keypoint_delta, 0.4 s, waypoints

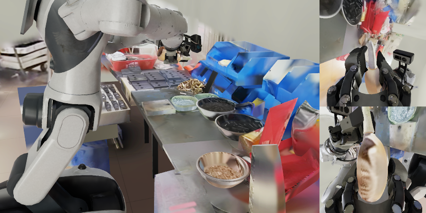R 46 262 1239, 2 57 82, 2 82 -57, 59. L 117 280 1299, 60 37 -71, 32 -93 -21, 18. Camera 566, 0 37 93, 100 0 0

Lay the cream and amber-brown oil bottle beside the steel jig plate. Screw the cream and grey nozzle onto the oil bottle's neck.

R503526486500479495482420557 L487532499507461503524429488
